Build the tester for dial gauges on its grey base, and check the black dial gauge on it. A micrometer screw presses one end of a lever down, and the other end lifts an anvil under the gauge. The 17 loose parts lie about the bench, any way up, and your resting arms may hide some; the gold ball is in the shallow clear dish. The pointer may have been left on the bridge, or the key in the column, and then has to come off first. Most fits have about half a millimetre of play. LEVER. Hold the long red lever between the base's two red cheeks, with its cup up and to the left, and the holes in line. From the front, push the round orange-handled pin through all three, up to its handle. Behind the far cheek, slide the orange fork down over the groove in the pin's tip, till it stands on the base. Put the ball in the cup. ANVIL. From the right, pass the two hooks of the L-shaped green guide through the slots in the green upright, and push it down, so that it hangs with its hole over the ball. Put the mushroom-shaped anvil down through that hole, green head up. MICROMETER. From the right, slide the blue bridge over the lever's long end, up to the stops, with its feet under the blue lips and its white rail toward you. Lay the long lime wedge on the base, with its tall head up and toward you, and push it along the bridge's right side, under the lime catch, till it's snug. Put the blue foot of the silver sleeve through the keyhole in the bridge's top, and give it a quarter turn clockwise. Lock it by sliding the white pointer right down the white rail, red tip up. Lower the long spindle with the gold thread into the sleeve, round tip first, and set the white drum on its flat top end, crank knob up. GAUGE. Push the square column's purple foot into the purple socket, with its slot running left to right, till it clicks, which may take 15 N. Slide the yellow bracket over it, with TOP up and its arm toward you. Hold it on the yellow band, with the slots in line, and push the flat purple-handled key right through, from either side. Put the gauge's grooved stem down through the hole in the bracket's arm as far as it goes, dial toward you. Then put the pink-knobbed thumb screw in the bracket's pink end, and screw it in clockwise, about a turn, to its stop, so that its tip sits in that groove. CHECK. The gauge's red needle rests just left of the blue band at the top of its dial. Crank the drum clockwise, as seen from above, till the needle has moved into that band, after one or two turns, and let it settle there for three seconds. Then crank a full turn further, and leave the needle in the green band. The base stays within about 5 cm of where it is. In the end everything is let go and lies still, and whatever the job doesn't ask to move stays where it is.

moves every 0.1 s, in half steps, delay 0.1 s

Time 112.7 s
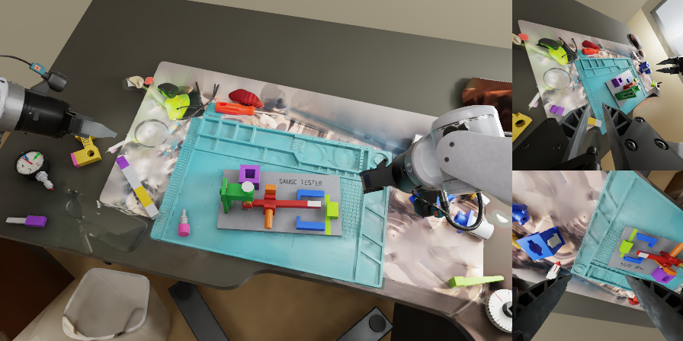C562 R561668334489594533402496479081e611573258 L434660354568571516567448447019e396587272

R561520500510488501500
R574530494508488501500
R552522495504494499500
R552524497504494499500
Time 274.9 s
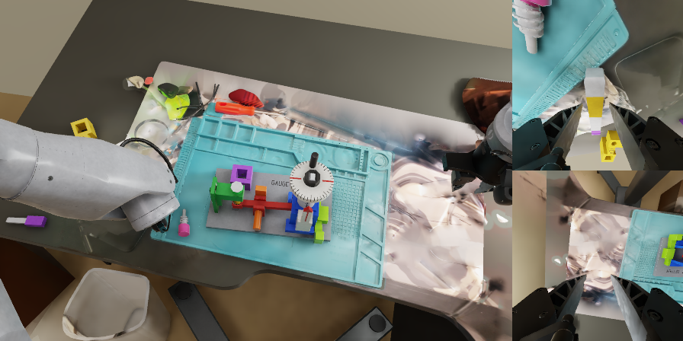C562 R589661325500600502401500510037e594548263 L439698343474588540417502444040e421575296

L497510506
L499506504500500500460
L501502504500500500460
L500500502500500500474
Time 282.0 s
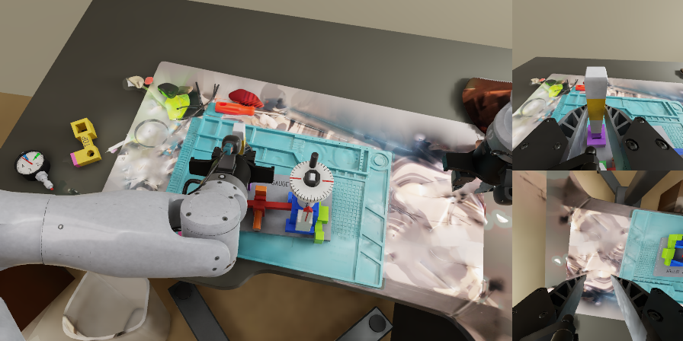C562 R589661325500600502401500510037e594548263 L493664352511550586599500487020e411607287

L500514500
L500516500
L500520498
L500500500500500500490
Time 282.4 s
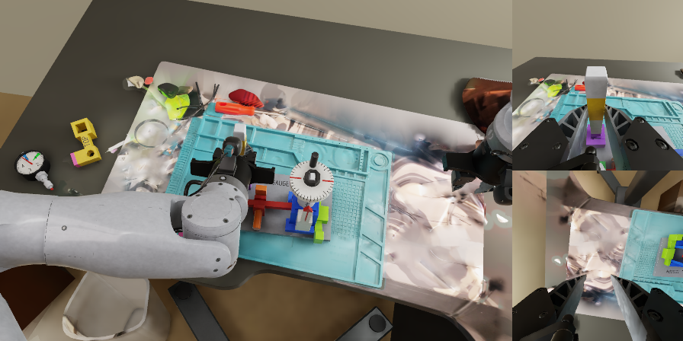C562 R589661325500600502401500510037e594548263 L493665353512548587599499487020e411608288

L500500500
hold
hold
hold
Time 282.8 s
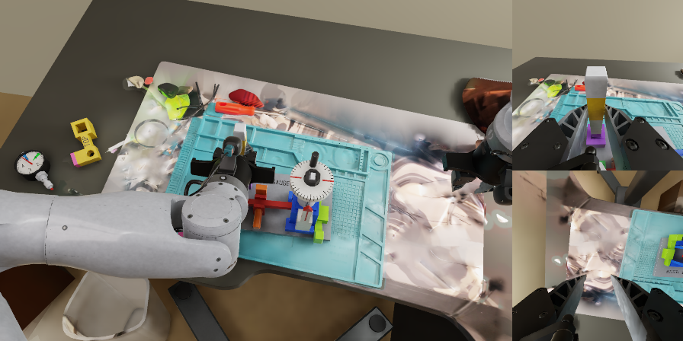C562 R589661325500600502401500510037e594548263 L493665352511549587599500487020e411608288

L500500500
L500498502
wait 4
L500504500
L500508500
L500510500
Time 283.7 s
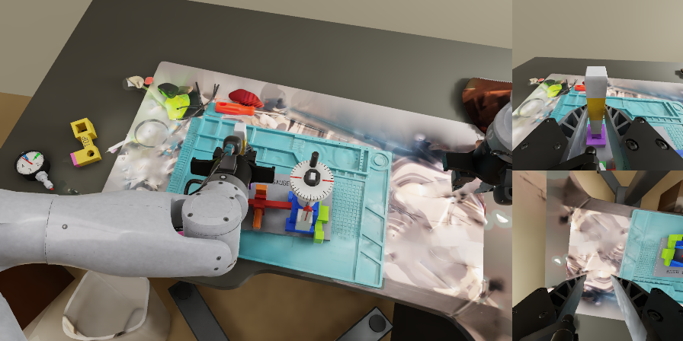C562 R589661325500600502401500510037e594548263 L493665353511549586599500487020e412608288

L500512500
L500514500
L500512498
L500514498
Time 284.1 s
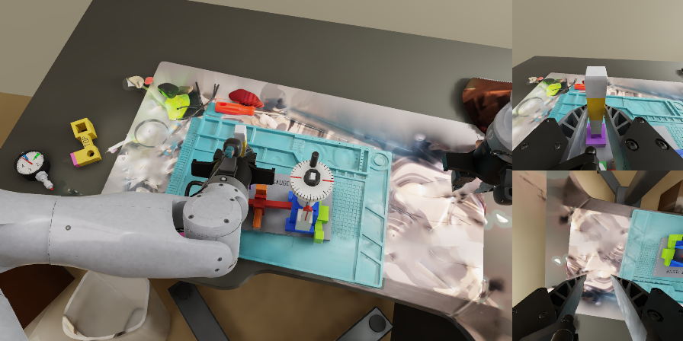C562 R589661325500600502401500510037e594548263 L493667353511549586599500487020e412608288

L500514498
L500512498
L500508498
L500504498
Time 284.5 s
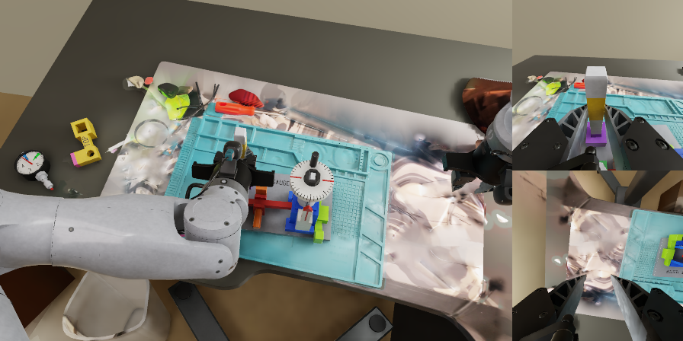C562 R589661325500600502401500510037e594548263 L493669353511549586599500487020e412609288

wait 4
L497508496
L497514494498500502490
L495516493
L493518491494500503490
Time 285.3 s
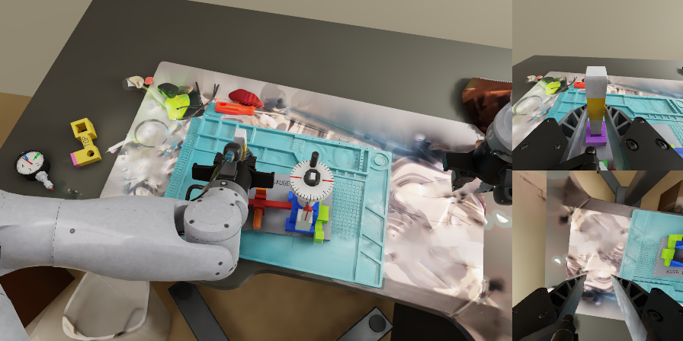C562 R589661325500600502401500510037e594548263 L493669353512548587599500487020e412609288

L493522491
L493526493
L493530493496498503490
L495528493
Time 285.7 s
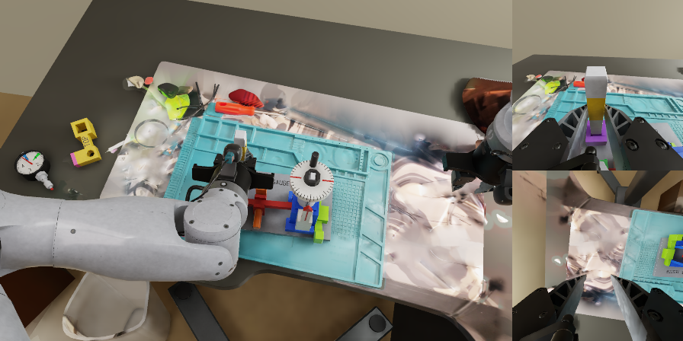C562 R589661325500600502401500510037e594548263 L493671352512549586599500487020e413610288

L495526493
L495524495
L498512498500498500490
L500502502502500500490
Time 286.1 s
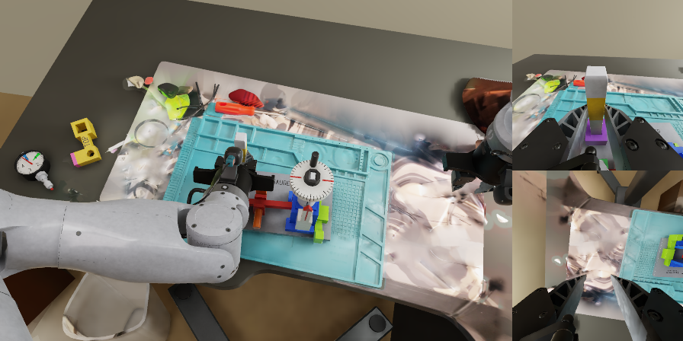C562 R589661325500600502401500510037e594548263 L493672353511548587599499488020e413611288

hold
L498504500
L498504500
L498504498
L498504498
L498504498
L498504500
L498504500
L498504498498500500514
L498504498498500500512
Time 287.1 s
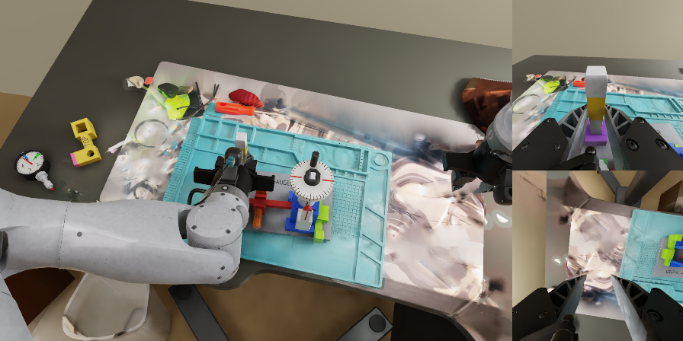C562 R589661325500600502401500510037e594548263 L493672353512547587599499487021e414611288

L498504498498498500510
hold
hold
hold
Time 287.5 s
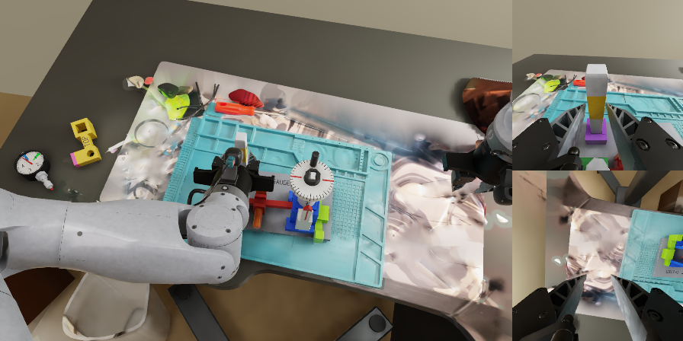C562 R589661325500600502401500510037e594548263 L493673353511548587599500488030e413610288

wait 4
L497488480
L494476458
L473476451498498500500
L452480456494494499500
L442482464494492499500
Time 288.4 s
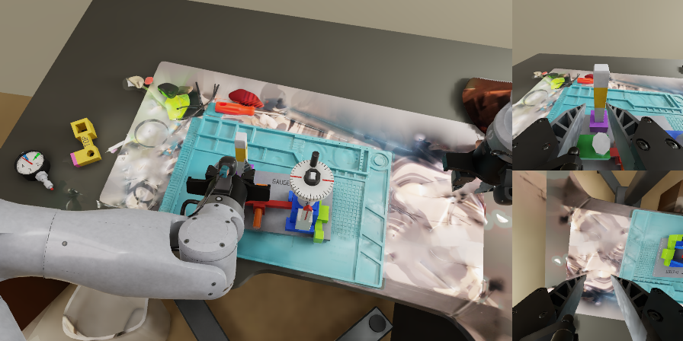C562 R589661325500600502401500510037e594548263 L488669344509550586600499490030e409608285

L438486472494492499500
L430492477492490499500
L425494482490488499500
L450494487494492499500
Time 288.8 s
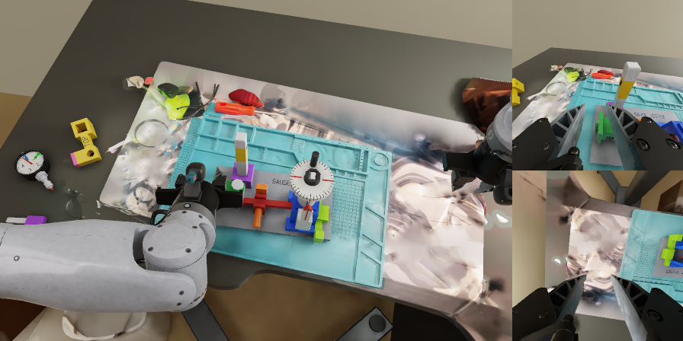C562 R589661325500600502401500510037e594548263 L475667339503555583600498497030e400603276

L449496493496492499505e467486454
L436500493492492497505e464480444
L421500495490488499500
L445496499494490501500
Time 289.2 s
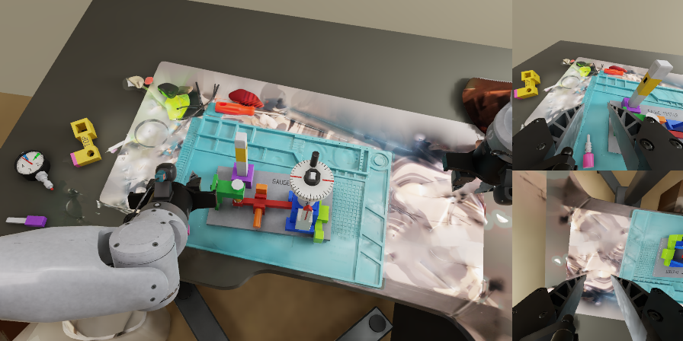C562 R589661325500600502401500510037e594548263 L462668338499560580600497504035e394599267

L453500511496492499517
L444508520494492497517
L425512528492486499510
L448506521496490501500
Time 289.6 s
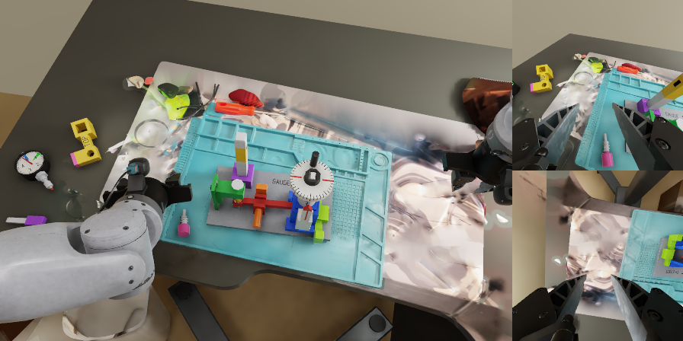C562 R589661325500600502401500510037e594548263 L451670340494565576599497511051e390595261

L451504523496492501505
L441510524492490499505
L425510530492486499500
L451506523496492499500
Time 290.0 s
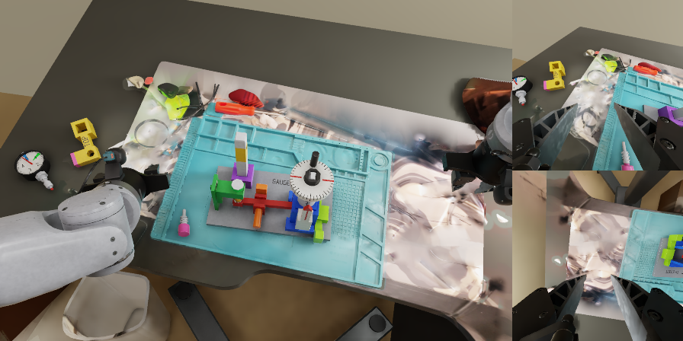C562 R589661325500600502401500510037e594548263 L440673344489569571598497518055e389594258

L453506525496492501500
L446514530494490499500
L434514537494488499500
L453508527496492501500
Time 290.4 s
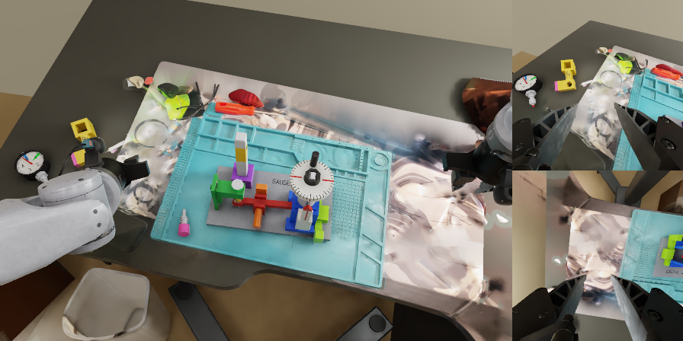C562 R589661325500600502401500510037e594548263 L429676349485573567597497524055e389593257

L462512533496494501500
L464522545494494499500
L455524555494490499500
L469514541498494498500
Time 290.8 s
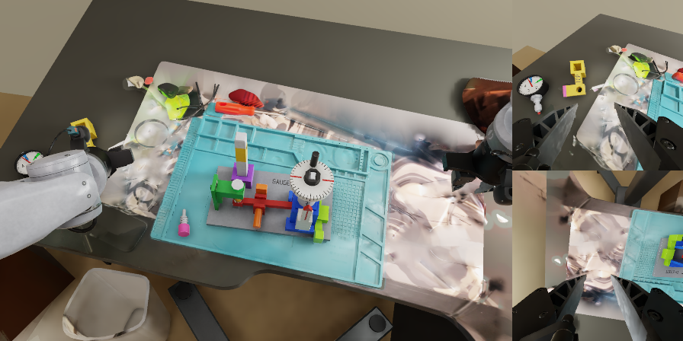C562 R589661325500600502401500510037e594548263 L421681357482576563595498530055e390594261

L471514540498494498500
L464522547494492499500
L459522554494492501500
L471514540
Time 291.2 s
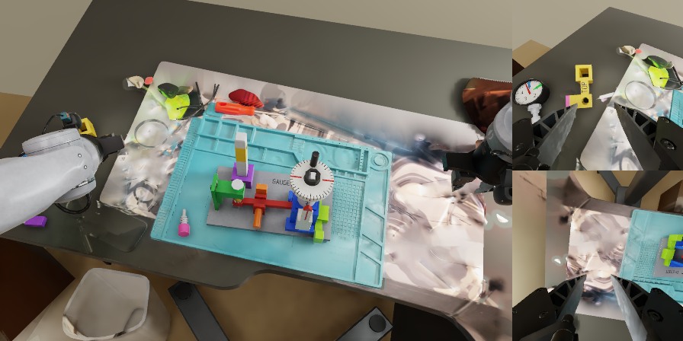C562 R589661325500600502401500510037e594548263 L414685365479578559594499534055e393596266

L476512534498496498500
L478514531498496498500
L478512529498496500500
L485510522498496500500
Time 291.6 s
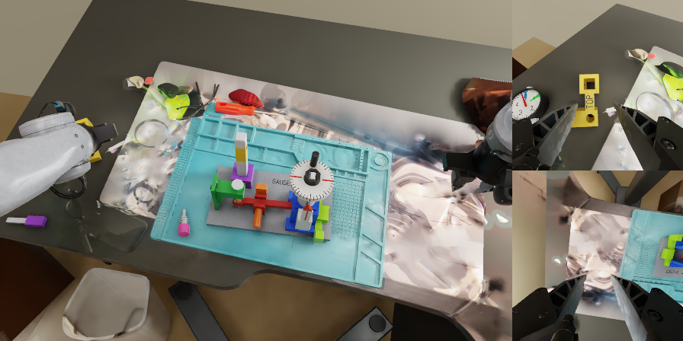C562 R589661325500600502401500510037e594548263 L409688371478579557593500537055e396598271

L488508518498496498500
L492506515
L492504513
L493504511498500500500
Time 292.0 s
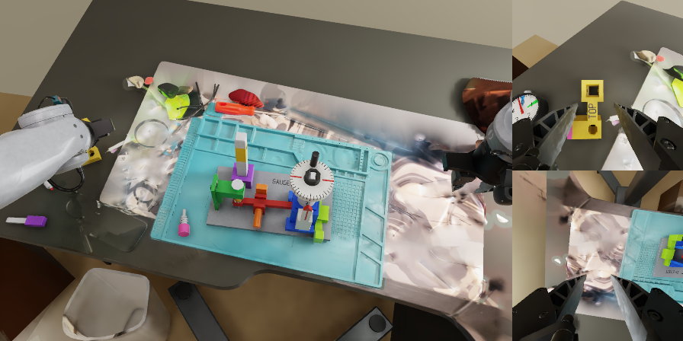C562 R589661325500600502401500510037e594548263 L407689374477580555592499539055e397599274

L493506511
L494504513500498500500
L493502509
L499502504
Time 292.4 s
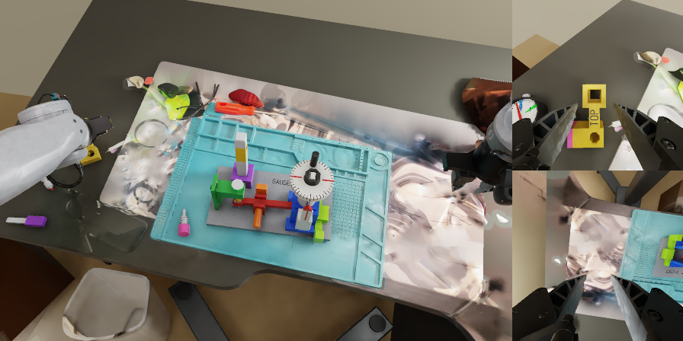C562 R589661325500600502401500510037e594548263 L405690376476581554592500540055e398600275

hold
hold
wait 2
L496512513
L489524520500502498500
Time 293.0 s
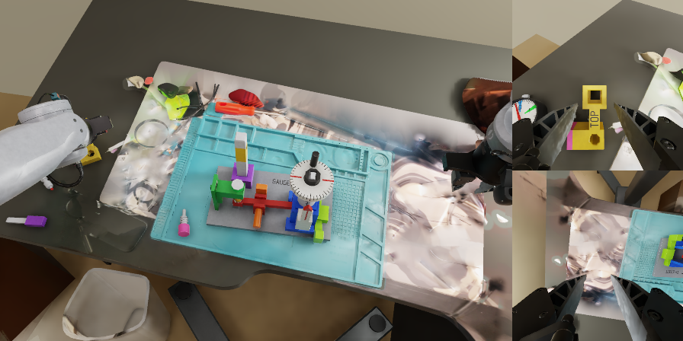C562 R589661325500600502401500510037e594548263 L405691377477580555592500540055e399601276

L487528520
L487520510
L495518507
L495516507
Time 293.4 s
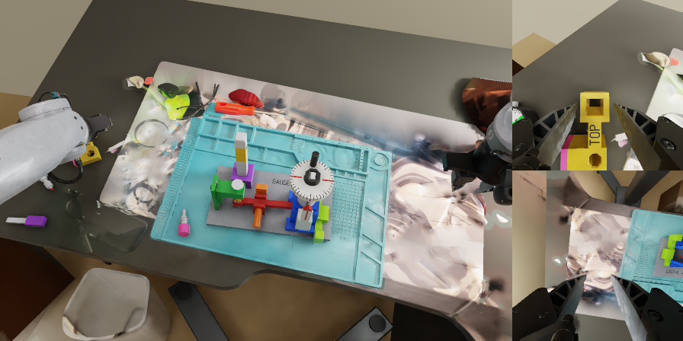C562 R589661325500600502401500510037e594548263 L403695380478581555592499539055e402603279

L495516507
L495514507
L497514505
L497514505
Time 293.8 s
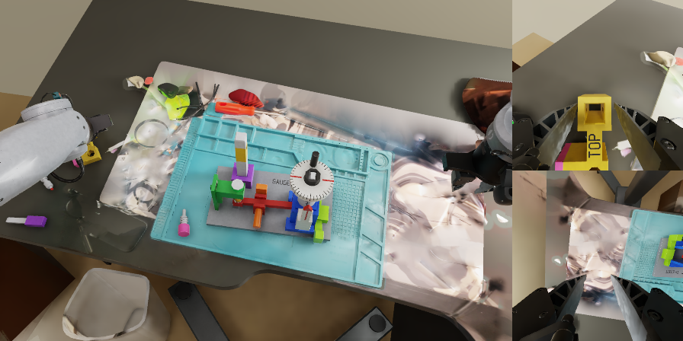C562 R589661325500600502401500510037e594548263 L403697382478581555592499539055e404604281

L495514505
L496510503
L498506498498502500460
L500504498498502500460
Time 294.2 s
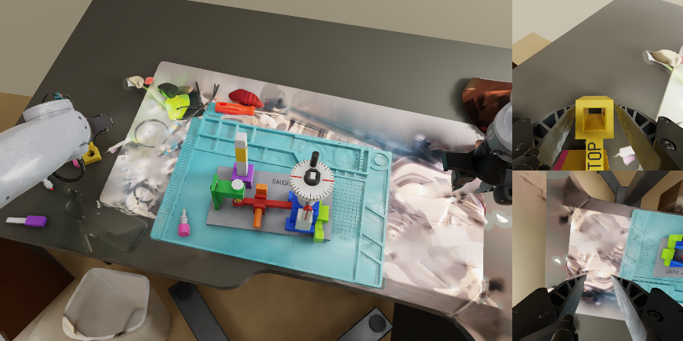C562 R589661325500600502401500510037e594548263 L402699383478581554592499539043e405605282

L498502498498500500460
L498502498500500500465
L500500498500500500464
L500502498500500500464
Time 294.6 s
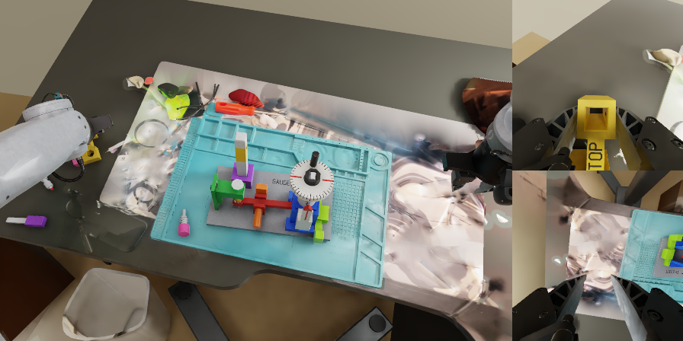C562 R589661325500600502401500510037e594548263 L402699383478581554592499539036e405605282

hold
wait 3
L504472497
L509444495498502500490
L543420492496506499490
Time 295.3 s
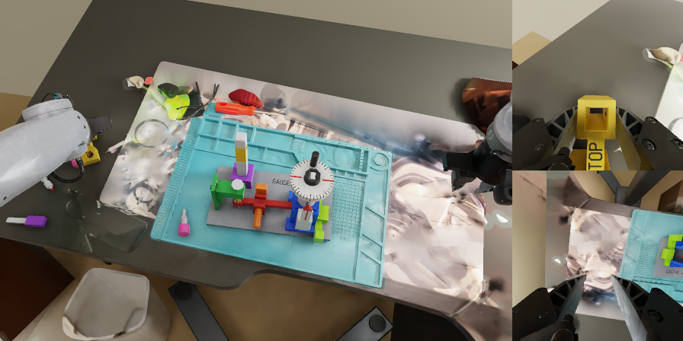C562 R589661325500600502401500510037e594548263 L403695381478582553592500538036e403603280

L573414486495510497490
L594414481495516495490
L592416477494516497490
L596418479494514497490
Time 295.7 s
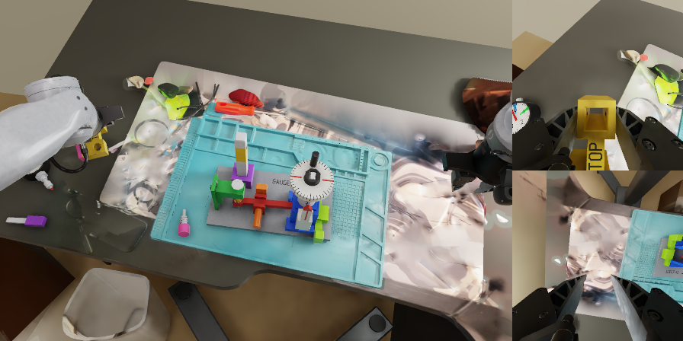C562 R589661325500600502401500510037e594548263 L418681375483586549595502530036e400597277

L598418478494514497490
L586434482495514497490
L575448486497512496490
L569458485495512497490
